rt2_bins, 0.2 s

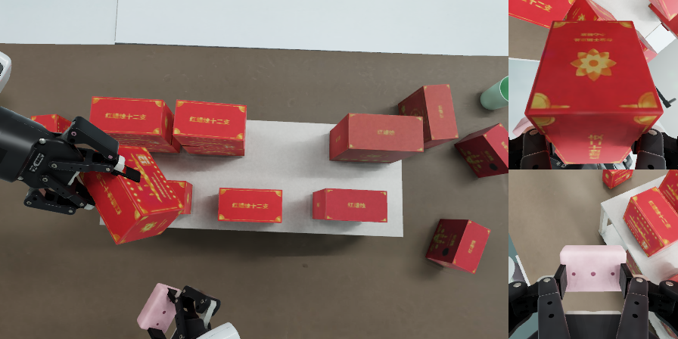R 326 133 357, 29 54 -79, 88 -48 0, 54. L 502 181 425, -33 -74 -58, 61 -64 47, 58. Camera 473 13 876, 14 -3 -99, 1 -100 3

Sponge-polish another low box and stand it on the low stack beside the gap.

0 128 128 128 128 128 128 213 145 110 133 144 141 162 203
